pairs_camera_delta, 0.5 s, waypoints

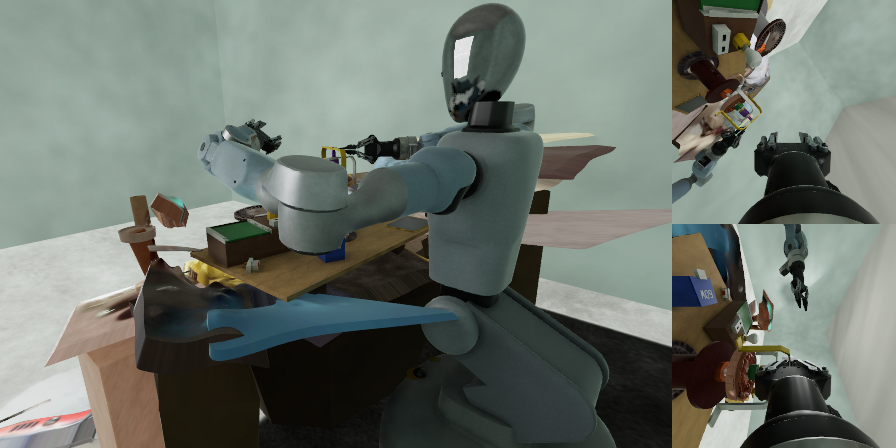R 14 -240 1212, -100 2 -3, -1 -96 -29, 4. L -177 -258 1036, 18 -40 90, -77 -62 -12, 51. Camera 1052, -1 -96 -29

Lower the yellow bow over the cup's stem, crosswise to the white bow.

R: position x=+0 y=+12 z=+4 rotation rx=+0.0 ry=+0.0 rz=-0.1 grip=-4 | L: position x=+0 y=+0 z=+0 grip=+1
